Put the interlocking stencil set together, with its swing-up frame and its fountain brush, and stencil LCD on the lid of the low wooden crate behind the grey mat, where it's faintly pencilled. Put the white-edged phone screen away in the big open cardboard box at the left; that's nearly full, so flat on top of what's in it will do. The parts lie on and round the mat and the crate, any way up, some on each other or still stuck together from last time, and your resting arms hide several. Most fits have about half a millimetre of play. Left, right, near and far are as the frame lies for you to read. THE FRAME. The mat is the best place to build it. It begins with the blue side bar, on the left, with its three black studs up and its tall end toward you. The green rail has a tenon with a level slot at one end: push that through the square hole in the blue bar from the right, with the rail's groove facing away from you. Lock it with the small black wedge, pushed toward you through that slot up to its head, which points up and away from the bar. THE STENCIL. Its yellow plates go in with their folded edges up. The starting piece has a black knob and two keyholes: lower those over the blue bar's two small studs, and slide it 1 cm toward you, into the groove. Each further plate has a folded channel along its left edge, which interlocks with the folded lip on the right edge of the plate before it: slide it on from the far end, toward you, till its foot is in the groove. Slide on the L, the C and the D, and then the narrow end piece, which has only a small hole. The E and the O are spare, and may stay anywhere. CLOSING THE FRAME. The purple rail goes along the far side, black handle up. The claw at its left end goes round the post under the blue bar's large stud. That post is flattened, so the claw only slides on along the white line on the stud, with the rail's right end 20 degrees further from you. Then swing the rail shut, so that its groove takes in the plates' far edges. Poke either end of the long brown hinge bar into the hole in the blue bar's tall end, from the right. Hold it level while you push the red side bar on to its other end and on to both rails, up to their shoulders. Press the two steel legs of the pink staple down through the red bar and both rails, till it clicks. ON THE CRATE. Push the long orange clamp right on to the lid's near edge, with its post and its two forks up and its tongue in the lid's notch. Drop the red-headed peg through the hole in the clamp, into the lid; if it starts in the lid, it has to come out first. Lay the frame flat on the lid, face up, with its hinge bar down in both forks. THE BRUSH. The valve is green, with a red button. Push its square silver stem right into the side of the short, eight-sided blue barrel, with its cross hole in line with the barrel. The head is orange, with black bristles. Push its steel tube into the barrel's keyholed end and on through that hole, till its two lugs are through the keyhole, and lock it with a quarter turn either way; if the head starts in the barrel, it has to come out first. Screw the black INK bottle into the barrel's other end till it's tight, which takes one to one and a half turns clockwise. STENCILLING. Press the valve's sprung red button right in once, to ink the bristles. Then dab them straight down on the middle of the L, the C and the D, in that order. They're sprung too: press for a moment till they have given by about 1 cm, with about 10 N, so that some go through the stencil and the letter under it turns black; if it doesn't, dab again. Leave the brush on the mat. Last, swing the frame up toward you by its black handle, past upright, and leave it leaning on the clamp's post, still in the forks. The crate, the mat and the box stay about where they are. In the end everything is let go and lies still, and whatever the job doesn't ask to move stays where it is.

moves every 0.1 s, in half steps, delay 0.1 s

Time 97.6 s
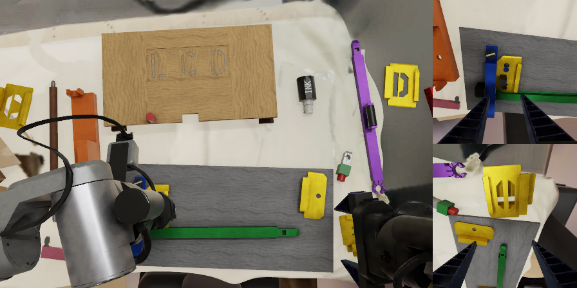C584 R557672226493600501511502401088e614590184 L471676236506600500598494516049e407608214

R568488499501496484500 L500500498496434500500
R566488499501496484500 L498500498496438500500e490498494
R536492500500498492500 L498500496494426500500e490498494
R508498498 L498498500496412500500
